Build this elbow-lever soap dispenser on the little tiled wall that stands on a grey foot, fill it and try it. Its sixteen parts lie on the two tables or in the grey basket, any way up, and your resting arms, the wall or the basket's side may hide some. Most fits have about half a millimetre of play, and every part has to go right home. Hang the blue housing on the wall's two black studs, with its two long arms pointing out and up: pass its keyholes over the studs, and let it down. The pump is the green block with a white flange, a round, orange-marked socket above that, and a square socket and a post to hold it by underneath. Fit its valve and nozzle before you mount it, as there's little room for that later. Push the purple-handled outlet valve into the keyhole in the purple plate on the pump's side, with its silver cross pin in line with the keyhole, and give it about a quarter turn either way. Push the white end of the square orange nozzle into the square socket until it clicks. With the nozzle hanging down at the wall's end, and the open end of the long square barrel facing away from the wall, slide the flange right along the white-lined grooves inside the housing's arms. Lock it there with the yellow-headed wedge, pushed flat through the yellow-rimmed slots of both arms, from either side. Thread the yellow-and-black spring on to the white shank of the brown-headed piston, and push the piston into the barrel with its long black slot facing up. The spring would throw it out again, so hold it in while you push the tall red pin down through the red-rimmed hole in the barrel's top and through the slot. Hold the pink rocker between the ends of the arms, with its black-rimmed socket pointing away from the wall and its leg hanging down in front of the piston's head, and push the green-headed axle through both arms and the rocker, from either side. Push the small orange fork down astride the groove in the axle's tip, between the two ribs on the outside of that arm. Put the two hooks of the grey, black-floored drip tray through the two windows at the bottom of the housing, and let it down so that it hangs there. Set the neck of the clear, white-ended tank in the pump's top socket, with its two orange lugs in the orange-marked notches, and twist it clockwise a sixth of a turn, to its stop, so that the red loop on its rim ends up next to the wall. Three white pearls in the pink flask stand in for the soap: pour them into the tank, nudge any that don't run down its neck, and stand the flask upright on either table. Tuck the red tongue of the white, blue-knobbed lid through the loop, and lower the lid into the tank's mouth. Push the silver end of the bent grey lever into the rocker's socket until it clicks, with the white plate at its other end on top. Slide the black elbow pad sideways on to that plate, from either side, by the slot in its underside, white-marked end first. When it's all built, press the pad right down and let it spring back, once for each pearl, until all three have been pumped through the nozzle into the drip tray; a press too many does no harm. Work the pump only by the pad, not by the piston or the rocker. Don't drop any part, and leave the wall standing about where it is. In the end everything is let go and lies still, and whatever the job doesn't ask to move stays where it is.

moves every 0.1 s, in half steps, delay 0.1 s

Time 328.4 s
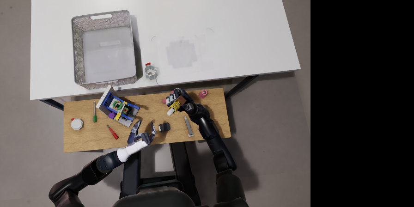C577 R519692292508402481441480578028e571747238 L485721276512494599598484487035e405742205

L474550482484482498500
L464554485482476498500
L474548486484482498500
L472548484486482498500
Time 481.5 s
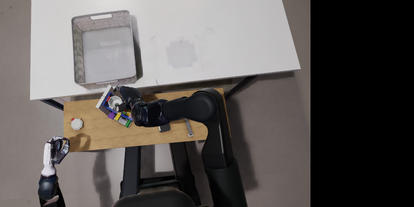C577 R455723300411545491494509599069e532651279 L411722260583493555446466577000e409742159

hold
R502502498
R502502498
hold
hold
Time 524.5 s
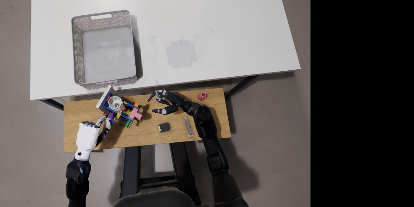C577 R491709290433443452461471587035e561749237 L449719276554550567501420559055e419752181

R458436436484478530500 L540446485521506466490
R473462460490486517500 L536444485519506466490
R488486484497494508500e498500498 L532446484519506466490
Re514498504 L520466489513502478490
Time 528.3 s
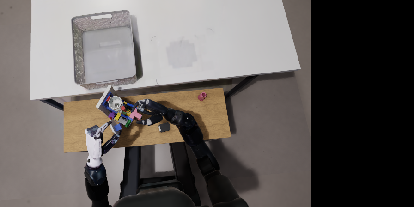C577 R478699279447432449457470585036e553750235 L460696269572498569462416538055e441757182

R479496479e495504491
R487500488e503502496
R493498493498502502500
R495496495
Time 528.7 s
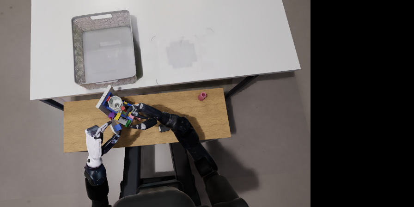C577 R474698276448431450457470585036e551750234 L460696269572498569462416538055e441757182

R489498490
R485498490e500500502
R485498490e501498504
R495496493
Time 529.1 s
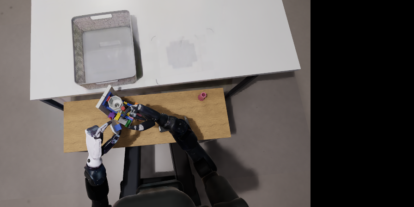C577 R471698274448430451457472586036e550750234 L460696269572498569462416538055e441757182

R502496500
hold
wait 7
R489496494
R481492489
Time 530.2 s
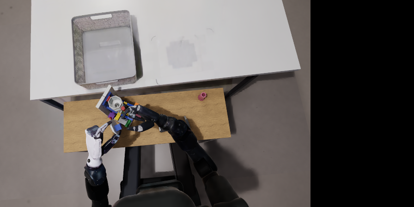C577 R471697274448430451458471586036e550750234 L460696269572498569462416538055e441757182

R478490487
R479492489
R485494492
R487494494e503496508
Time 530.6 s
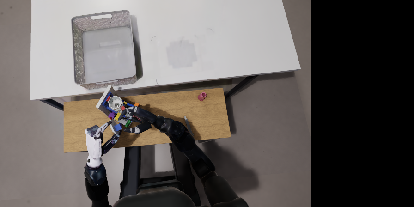C577 R468695272448430451458471586036e548750234 L460696269572498569462416538055e441757182

R485494492e505496511
R489494494
R492494497
R494496497
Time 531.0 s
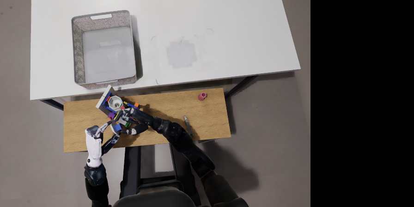C577 R466695271448430451458471586036e548750235 L460696269572498569462416538055e441757182

R496498497
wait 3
R496502499
hold
hold
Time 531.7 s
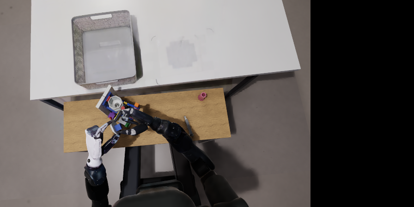C577 R465694270448430451458471586036e548750235 L460696269572498569462416538055e441757182

hold
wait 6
R500500500502502500462
R500500500502502500462
R502498500500500502487
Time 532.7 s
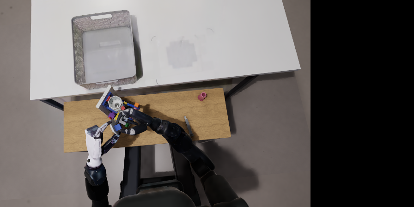C577 R465694270448431451458470586018e548750235 L460696269572499569462416538055e441757182

R502498500500500502487
R500498500500500500487
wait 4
L500500500500500500522
L500500500500500500522
L500502500500500500516
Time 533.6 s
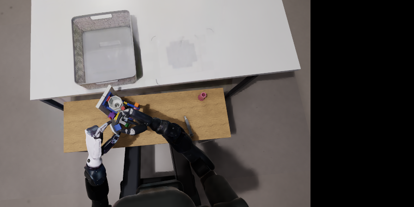C577 R465694270447431451459470586018e548750235 L460696269572498569462416538064e441757182

L500500500500500500505
hold
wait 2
L491500489
L483500479
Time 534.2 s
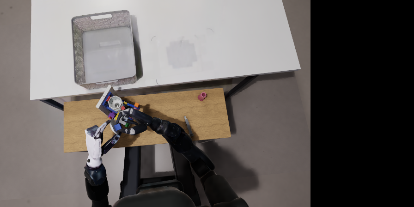C577 R465694270447431451459471586018e548750235 L460696269572498569462416538065e441757181

L486500484
L484502486
L484500484
L484500484
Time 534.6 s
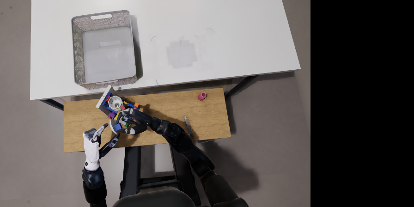C577 R465694270447431451459471586018e548750235 L458696266573498569462416538065e439756178

L486500486
L486498486
L486498486
L486498486
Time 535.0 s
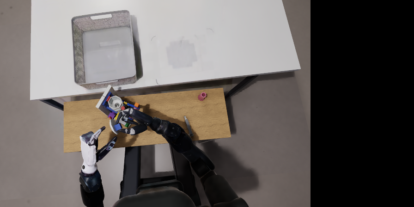C577 R465694270447431451459471586018e548750235 L456696263572498569462416538065e437756176

L489500490e476494487
L493500495e479496491
hold
hold
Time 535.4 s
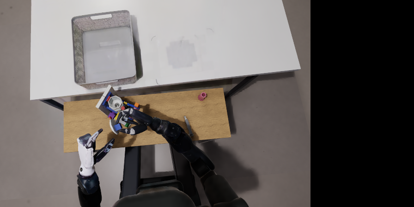C577 R465694270447431451459471586018e548750235 L454696262572498569462415537065e434755174

hold
hold
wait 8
L484502484
L468502467498502500500
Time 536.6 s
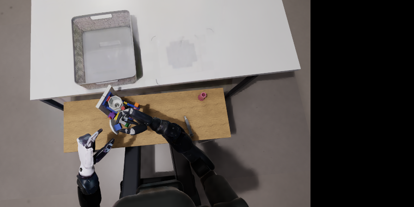C577 R465694270447431451459471586018e548750235 L453696261573498569461416538065e432754172

R509508507502498498490 L454524486488500500500
R520516517504494497490 L448544509478500497500
R519518521505496495490e535490525 L457542518480500497500
R495518509510492487490e525482540 L457544520478500497500
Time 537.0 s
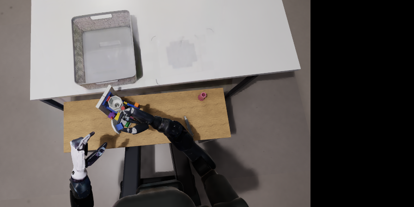C577 R467696272449432448455470584018e550748238 L444701260573502568459421546065e425752167

R472518498517486482490 L454548524475502493500
R470510498516488484490 L457544520477502493500
R468508500518488484490 L455542516479504491500
R466514497519484480490 L448546515477504489500
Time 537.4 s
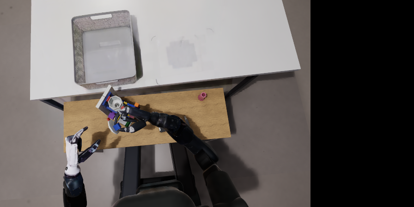C577 R462700270447443437444469576018e551744246 L436709264576506565455433559065e419749165

R472510500516488484490 L456540512481502491500
R473510502519490482490 L453536504484504488500
R470518500521486477490 L443538500480506481500
R479510503516490484490 L455530502485504490500
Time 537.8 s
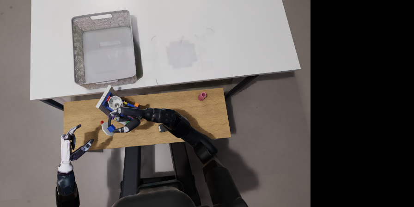C577 R456703269448455428433469568018e550739253 L428715265578505562450445567065e414747163

R481508509517490482490 L454524494490506487500
R475522507522486475490 L445520487489510476500
R476524513524486471490 L430524478487508474500
R479518519526486471490 L431516471494510473500
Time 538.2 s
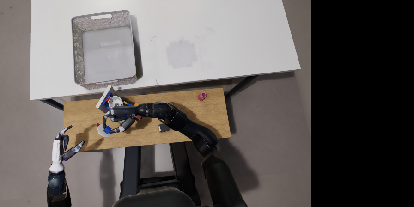C577 R452708268450472418422473557018e548732261 L418720264582498557447460574065e409743161

R485518524526488471490e490428557 L458510480496506485500
R488514529526490471490 L482508496e510508501
R497508538528492472490 Le521516507
R498506542528492470490
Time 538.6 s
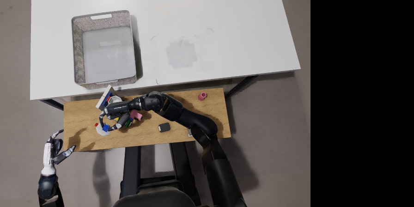C577 R449715272455498411412484545018e545718272 L411722261583492555446468578066e407741159

R504506545527494467490
R505500549526496469490
R511494556526498469490
R514488558526498469490 Le519514509
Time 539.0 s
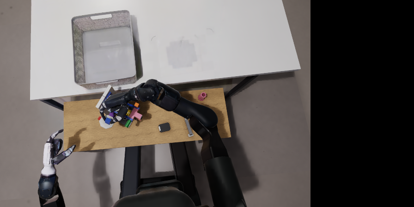C577 R451718280462522410408499539018e541704278 L411722261583492555446467577066e409742160

R520480563526500469490 Le521514509
R522474561526502471490
R514476544519502482490
R511476536514502488490
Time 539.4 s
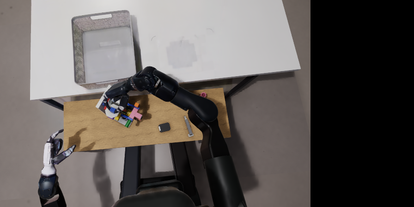C577 R455716290468541415409511540018e539692282 L411722261583492555446467577066e411744161

R516488532514502486490
R516488532514504486490
R512486528512504489490e499454506 Le517512506
R506490517507502495490e501464504 Le517512508
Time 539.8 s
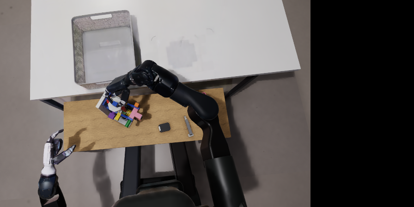C577 R458716294471549418411517541018e538686283 L411722261584492554446467578066e411744161

R500490514
R501502510
R501514506
R501518506
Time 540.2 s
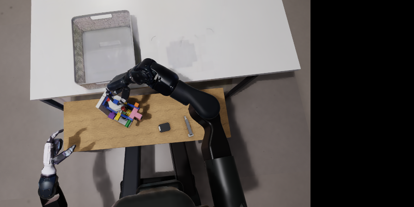C577 R458715296471551419411517542018e538682283 L411722261583492555446467577066e413745162

R501520504500502498490
R501518504
R500510502 Le513508506
R500506502e502494500 Le511508506
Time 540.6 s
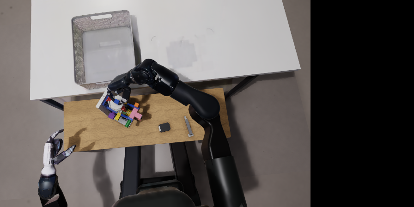C577 R459717297471551419411518543018e538683283 L411722261584493554447467578066e413745162

R500506502e502494500
R499498504
R499494506
hold
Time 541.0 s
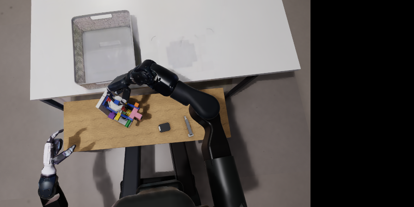C577 R458718296471551419411518543018e538683283 L411722261583492555446467577066e414746162

hold
hold
hold
hold
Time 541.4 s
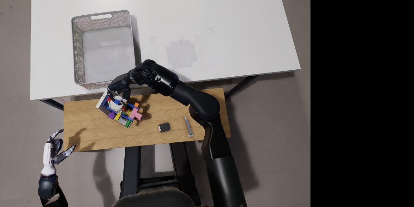C577 R459718297471551419411518543018e538683283 L411722261583492555446467577066e414746162

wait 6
R498506500
R496512499
R496514499
R496516497496498501490
R496520497
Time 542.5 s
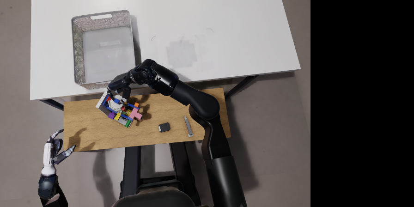C577 R458719298471551419411517543018e538683283 L411722261583492555446467577066e414746162

R497516496
R497510494
R499506496
R501504496
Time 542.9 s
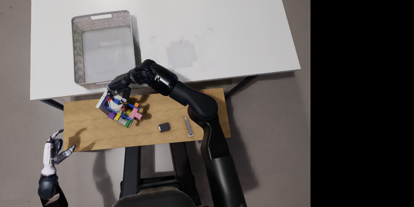C577 R458721298471550419411517543018e537684283 L411722261583492555446467577066e414746162

R501504496
R501506496
R500504498
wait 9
R498500498
R499500496498500498490
hold
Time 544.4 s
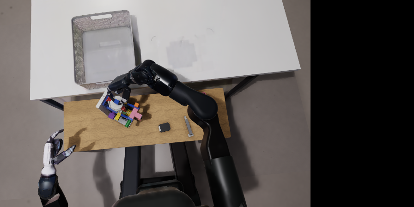C577 R458721297471550418411518542018e537684283 L411722261583492555446467577066e414746162

hold
hold
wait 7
R498500502
R496500503
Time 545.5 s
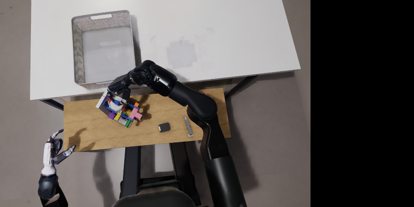C577 R458722297471550418411519543018e536685282 L411722261583492555446467577066e414746162

R494500503500502502490
R494500503
R496502503
R496506501
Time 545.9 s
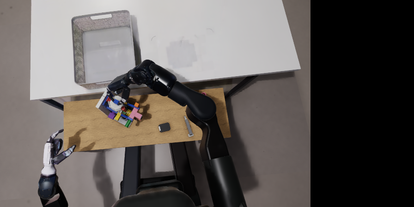C577 R457722298470549418412519543018e535685282 L411722261583492555446467577066e414746162

R496506499
R498504500
R496502501
R496500503
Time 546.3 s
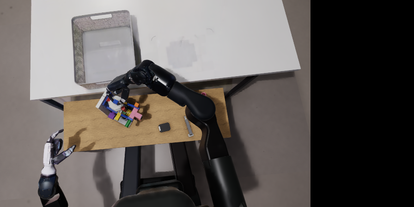C577 R457722298470549418412519543018e535685282 L411722261583492555446467577066e414746162

R494500503
R494500503502500502490
R494498501
R496498501
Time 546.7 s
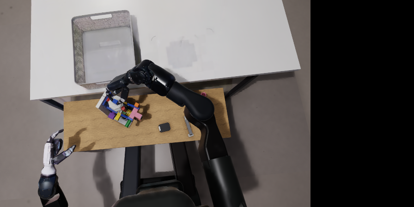C577 R456723298470549418412518543018e534685282 L411722261583492555446467577066e414746162

hold
hold
hold
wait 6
R497502504503500504490
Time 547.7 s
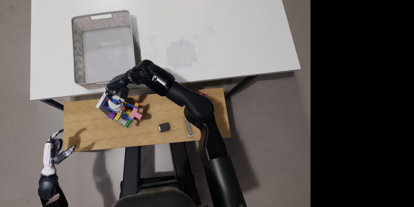C577 R456722298470549418412518543019e534685282 L411722261583492555446467577066e414746162

R497504506507500507490
R500504502505500509490
R504504501503500508490
R506504503503502510490
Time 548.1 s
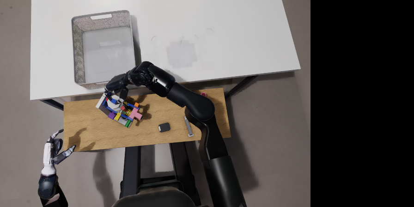C577 R454723298468551420411513544019e535686282 L411722261583492555446467577066e414746162

R506504501503502510490
R508506501503502510490
R508506501503502508490
R508508501505502511490
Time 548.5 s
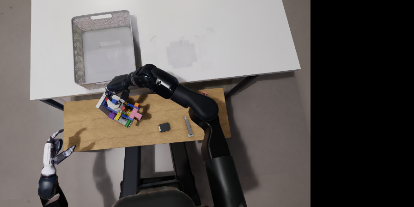C577 R455724298464552422410504544019e539689282 L411722261583492555446467577066e414746162

R508510501504500513490
R508508501501502508490
R508506501
R506504501
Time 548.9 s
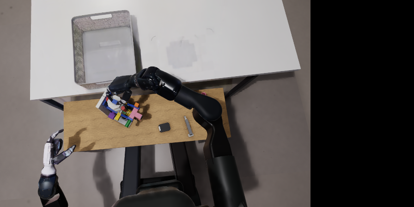C577 R455724298462552424410498544019e542692282 L411722261583492555446467577066e414746162

R504504503
R504504503
R502504500
hold
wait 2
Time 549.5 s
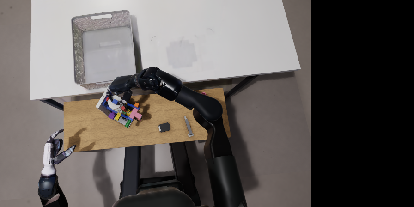C577 R455725298461551424410498544019e543692282 L411722261583492555446467577066e414746162

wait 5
R500500500500500500521
R500500500500500500521
R502500500500500500511
R500498500500498500505
hold
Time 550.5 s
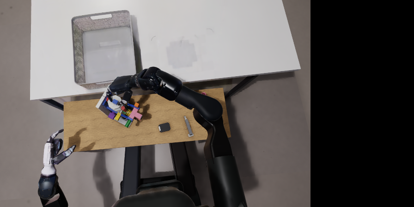C577 R455725298461551424410498544028e543692282 L411722261583492555446467577066e414746162

hold
hold
R500486498
R500474498
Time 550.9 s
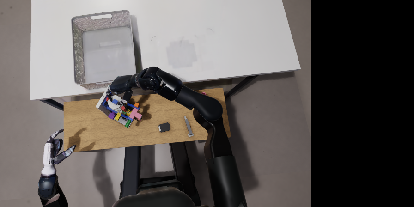C577 R456725298461551424410498544029e543692282 L411722261583492555446467577066e414746162

R500452500
R500436502
R499454504
R499478504
